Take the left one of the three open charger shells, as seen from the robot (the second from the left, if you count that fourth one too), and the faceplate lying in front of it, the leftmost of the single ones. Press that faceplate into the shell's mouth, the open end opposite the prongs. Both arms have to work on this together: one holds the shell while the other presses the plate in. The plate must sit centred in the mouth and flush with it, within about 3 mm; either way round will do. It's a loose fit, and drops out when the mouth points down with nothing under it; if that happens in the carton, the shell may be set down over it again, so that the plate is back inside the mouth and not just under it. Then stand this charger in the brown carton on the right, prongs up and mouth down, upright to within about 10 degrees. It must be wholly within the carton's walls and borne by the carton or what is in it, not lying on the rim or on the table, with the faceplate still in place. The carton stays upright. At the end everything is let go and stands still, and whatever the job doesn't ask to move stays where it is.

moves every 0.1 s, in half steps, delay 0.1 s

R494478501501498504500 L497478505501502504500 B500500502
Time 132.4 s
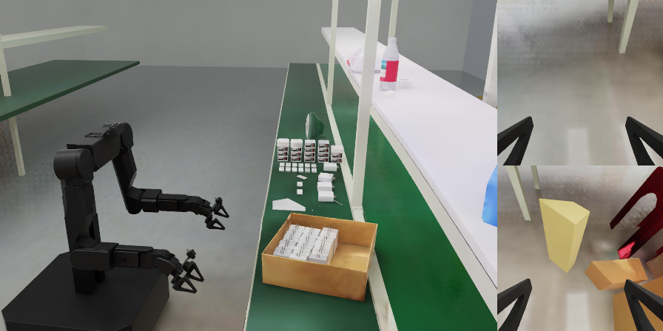C520 R450761629581553477483484403099e333737642 L470762766583555496485516403099e355737790

R492452499499496508500 L492454513505506507500
R488404498497492507500 L491406520505512507500
R482376490496488511500 L491378536508512511500
R482356487491488509500 L495358545511512506500
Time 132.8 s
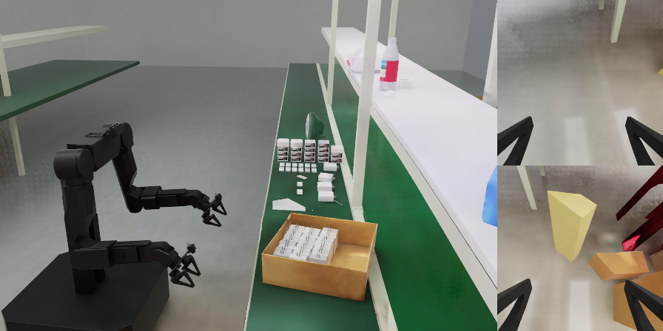C520 R446754633575564483490485402099e334736640 L465755766575566492476515404099e356735794

R490346487491490505500 L499350535509514505500
R491346491495490505500 L497354535509514507500
R488352488495490507500 L495358535509514507500
R485356484493490507500 L495360535511512506500
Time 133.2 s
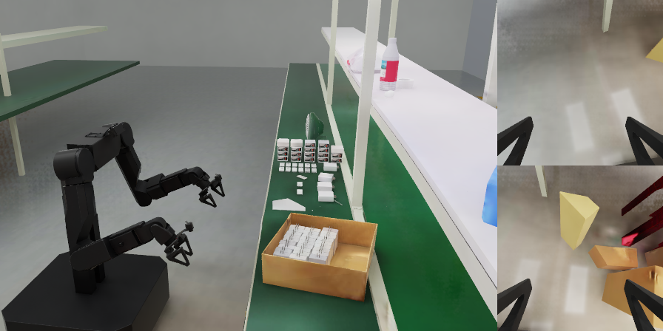C520 R441731634566575489502484401099e339730628 L461732771564576486464514408099e364728805

R486356486493490505500 L493364535511512508500
R484358488493492507500e549258244 L493366533509514509500e578312687
R470368474474486518500e547200255 L487374546522516511500e567260694
R468366487481484519500e545210340 L482378545524516513500
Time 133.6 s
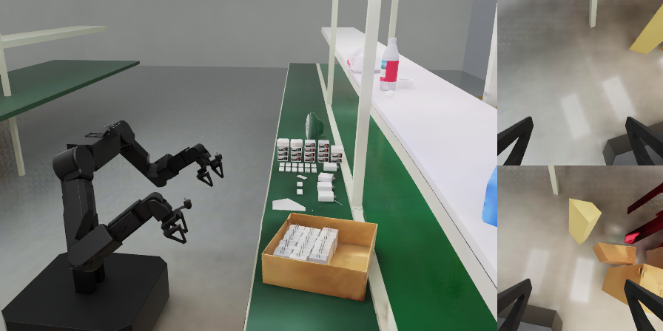C520 R437707634558581496509489401099e350706602 L458707775553583480453509412099e378706826

R473368494484484513500 L484380531518516512500
R475384506490484514500 L484384527514514514500e517304558
R476384502492488515500 L484384541516510514500e496302545
R478372485492492511500 L489380550514508512500
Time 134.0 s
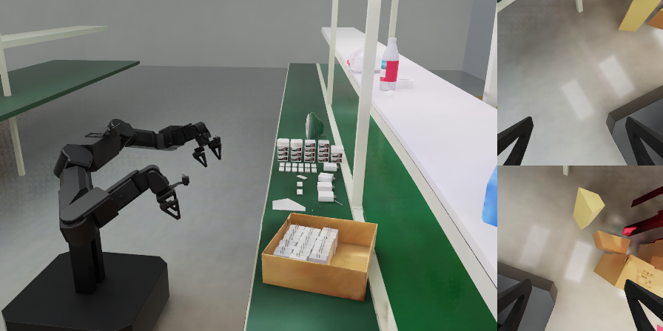C520 R431684636545590499524487404099e356658583 L453683777539590480439509421099e386665844

R479376483492494511500 L491388548513506516500
R481382483494496513500 L493390550511504517500e465334499
R485380480496496513500 L488386552511504519500e454326487
R487378482496496513500 L486376559509504521500e441312468
